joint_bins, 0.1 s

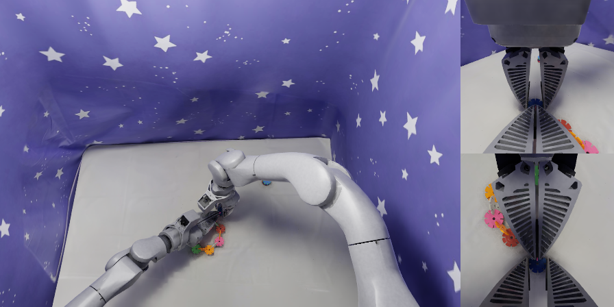R joints 50 6 -139 -73 50 -14 45, 463 64 28, -4 4 -100, 77 64 0, 29. L joints 62 66 26 -120 -42 17 -10, 442 89 38, 53 -63 -57, -77 -64 0, 1. Camera 20 60 1281, 47 -3 -88, -5 -100 0

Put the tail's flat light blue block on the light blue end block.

128 127 127 128 127 130 128 52 128 128 128 128 128 128 128 0
